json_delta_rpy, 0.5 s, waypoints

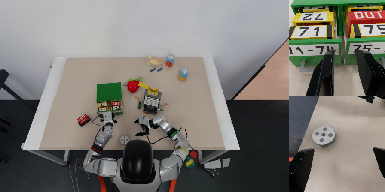R 260 34 76, -17 86 -49, 98 17 -6, 79. L 361 215 59, 91 15 -38, 16 -99 0, 26. Camera -108 -15 1107, 51 1 -86, 5 -100 2

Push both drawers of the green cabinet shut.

{"right": {"position": {"x": -0.1, "y": 0.0, "z": -0.1}, "rotation": {"roll": 0.0, "pitch": 0.1, "yaw": 0.0}}, "left": {"position": {"x": 48.5, "y": 8.8, "z": -0.6}, "rotation": {"roll": 0.1, "pitch": -0.2, "yaw": 0.1}, "grip": 0.31}}
